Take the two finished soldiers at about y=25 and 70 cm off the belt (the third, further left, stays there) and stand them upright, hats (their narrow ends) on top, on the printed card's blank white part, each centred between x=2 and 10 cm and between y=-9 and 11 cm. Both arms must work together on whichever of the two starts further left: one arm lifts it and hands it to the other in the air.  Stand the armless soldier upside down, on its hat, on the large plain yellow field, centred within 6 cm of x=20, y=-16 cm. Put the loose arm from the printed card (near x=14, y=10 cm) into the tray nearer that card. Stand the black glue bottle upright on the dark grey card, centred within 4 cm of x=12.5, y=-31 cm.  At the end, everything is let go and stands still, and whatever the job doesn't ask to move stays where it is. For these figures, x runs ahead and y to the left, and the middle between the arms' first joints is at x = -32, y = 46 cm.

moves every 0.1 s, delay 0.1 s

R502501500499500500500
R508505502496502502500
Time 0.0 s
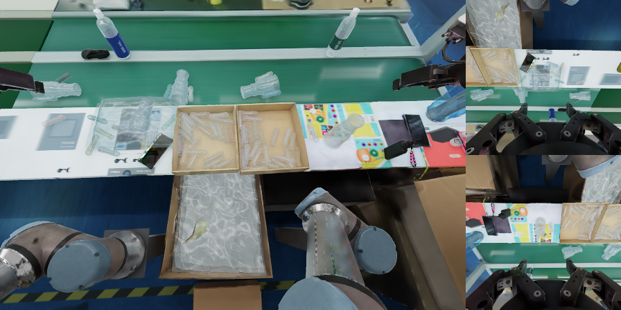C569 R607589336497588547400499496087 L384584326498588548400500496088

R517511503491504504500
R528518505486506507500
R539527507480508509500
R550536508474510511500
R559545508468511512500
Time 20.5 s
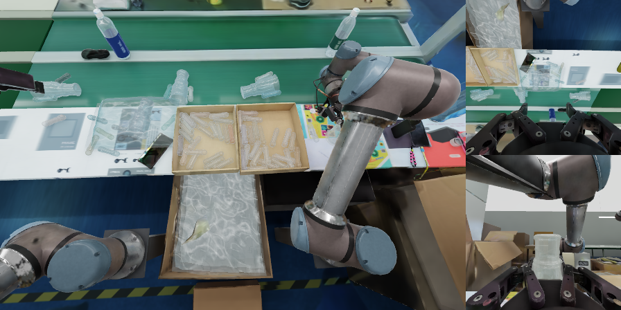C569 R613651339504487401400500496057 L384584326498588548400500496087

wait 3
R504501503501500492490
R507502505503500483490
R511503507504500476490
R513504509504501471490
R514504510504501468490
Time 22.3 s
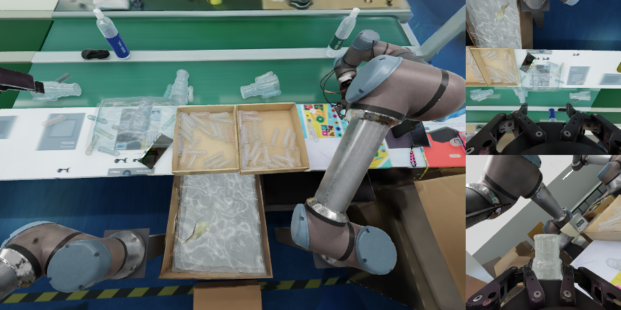C569 R623653347499501400432573502057 L384584326498588548400500496087

R516505510504500466490
R516505510504501466490
R516506510504501466490
R516506510504500466490
R516506510504500466490
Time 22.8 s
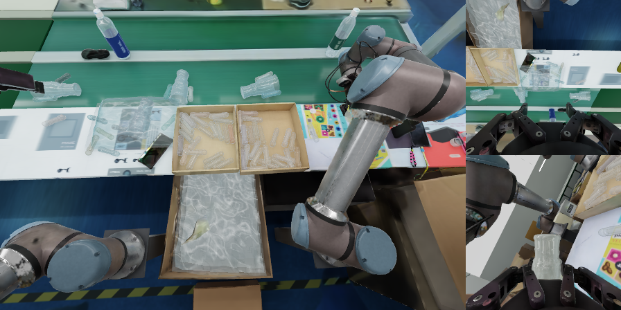C569 R628654350500507400461592507057 L384584326498588548400500496087

R516505511504500466490
R516505511504500466490
R516505511504500466490
R517505510504500466490
R517505510504500466490
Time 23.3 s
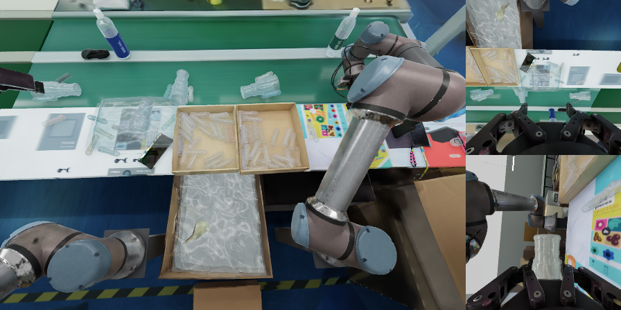C569 R633655353504512401496599512057 L384584326498588548400500496087

R517506510504500466490
R516506510505500466490
R516506510505500466490
R516505511505500466490
R516505511504500466490
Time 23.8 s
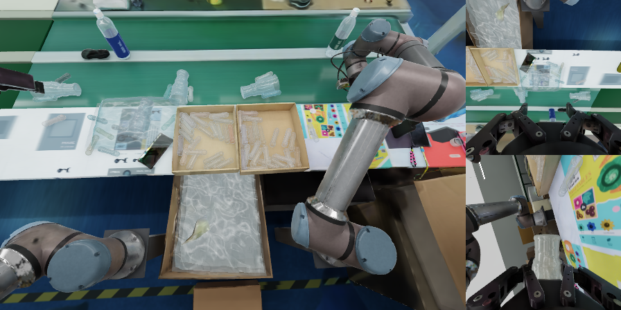C569 R637656356509516402531593518057 L384584326498588548400500496087

R516505511504500466490
R516505511504500466490
R516505510504500466490
R516506510504500466490
R515506510504500466490
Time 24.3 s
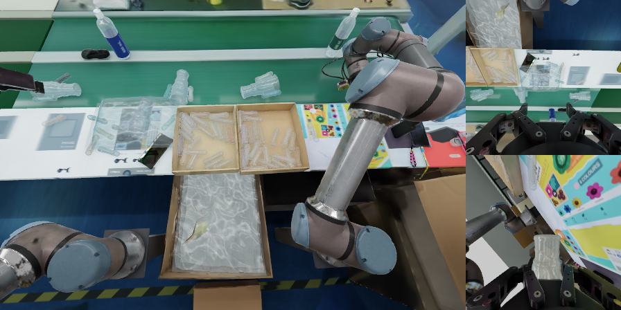C569 R642657360515518403562575524057 L384584326498588548400500496087

R515507510504500466490
R515508510504500466490
R514510509504500466490
R513511509504500466490
R512513508504500466490
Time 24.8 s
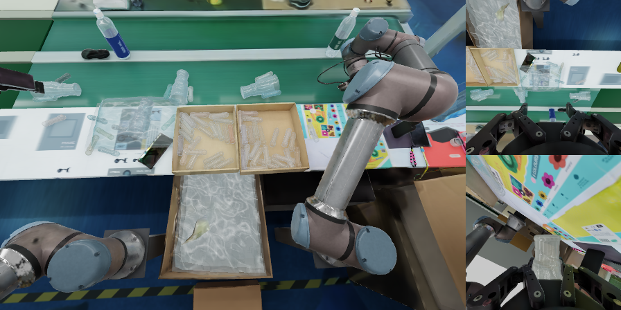C569 R647659363521517404584547527056 L384584326498588548400500496087

R511514507504500466490
R510516507504500466490
R508518505503500469490
R507519505503500472490
R505521503502500480490
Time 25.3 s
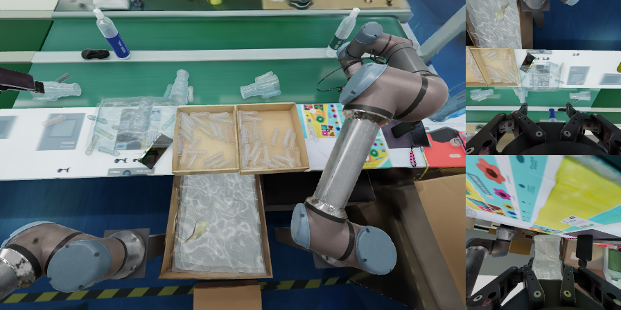C569 R650663365527514405595514529056 L384584326498588548400500496087

R503523502501500487490
R502521501500500493490
R501520501500500497490
R500515501500500499531
R500510501500500500531
